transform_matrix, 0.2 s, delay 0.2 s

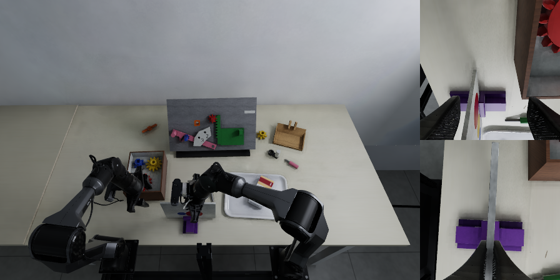R 151 58 153, -1 39 -92, 100 3 0, 6. L 182 215 138, -1 -32 -95, 100 -1 -1, 64. Camera -168 -41 1030, 56 3 -83, 4 -100 -1
right matrix: -0.026 1.000 -0.013 0.151 0.919 0.029 0.393 0.058 0.393 -0.002 -0.920 0.153; gripper: 0.006
left matrix: 0.002 1.000 -0.014 0.182 0.948 -0.007 -0.319 0.215 -0.319 -0.012 -0.948 0.138; gripper: 0.064

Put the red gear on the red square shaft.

right matrix: -0.025 1.000 -0.009 0.152 0.918 0.026 0.396 0.059 0.396 0.001 -0.918 0.151; gripper: 0.044
left matrix: 0.001 1.000 -0.013 0.182 0.948 -0.005 -0.319 0.215 -0.319 -0.012 -0.948 0.138; gripper: 0.047
